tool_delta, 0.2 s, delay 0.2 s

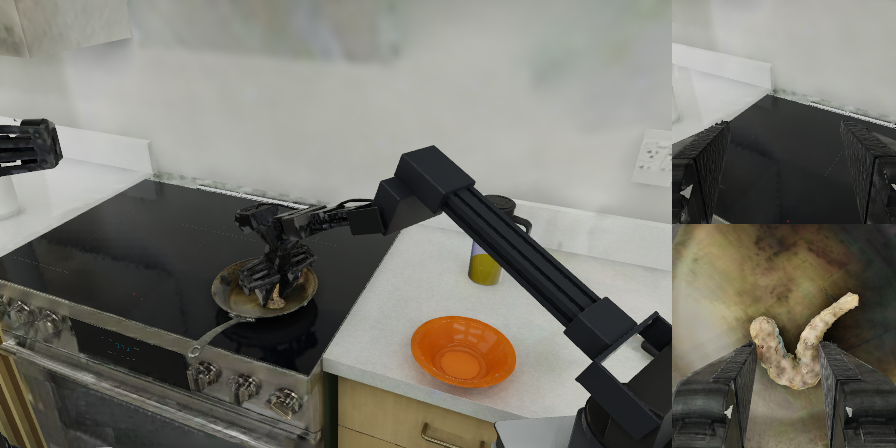R -124 610 823, -24 92 31, 78 -1 62, 36. L -360 184 564, -14 3 99, 99 0 14, 66. Camera 627, 0 48 88, 100 0 0

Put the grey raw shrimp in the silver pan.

R500497500500500500498 L500500500
